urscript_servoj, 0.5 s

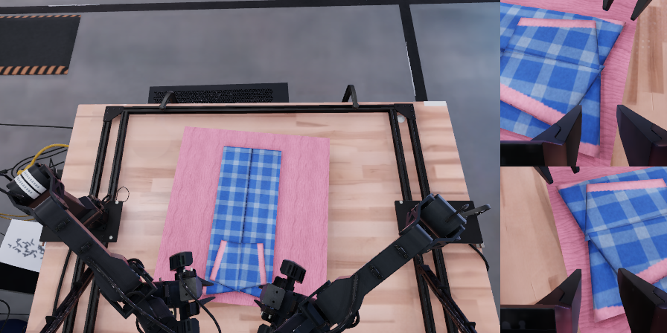R joints 37 119 95 -39 37 49, -213 -10 136, 26 65 -72, 93 -36 1, 26. L joints -44 96 65 -29 -35 -44, -205 113 137, 13 -69 -71, -99 -17 -1, 26. Camera -286 -9 1043, 41 3 -91, 1 -100 -3
servoj([0.6496, 2.0773, 1.6600, -0.6815, 0.6411, 0.8572]) # right
rq_move(173) # right
servoj([-0.7702, 1.6677, 1.1386, -0.5105, -0.6090, -0.7724]) # left
rq_move(172) # left

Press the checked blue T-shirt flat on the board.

servoj([0.6563, 2.0567, 1.5592, -0.5791, 0.6358, 0.8155]) # right
servoj([-0.7736, 1.6563, 1.0500, -0.4178, -0.5949, -0.7422]) # left
rq_move(171) # left
